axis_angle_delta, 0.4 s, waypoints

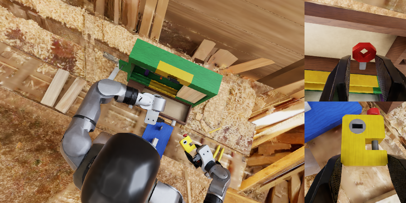R 194 -246 71, 32 61 -72, 86 -50 -4, 50. L 294 5 74, 26 8 -96, -28 96 0, 28. Camera 71 32 857, 28 -3 -96, 46 -87 16

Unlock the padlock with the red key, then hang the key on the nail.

right position: 1.7 2.8 1.8; rotation: -0.19 -0.81 0.56 19.0; gripper: 0.8
left position: -2.8 -0.5 2.8; rotation: -0.97 0.03 0.23 25.3; gripper: 0.0
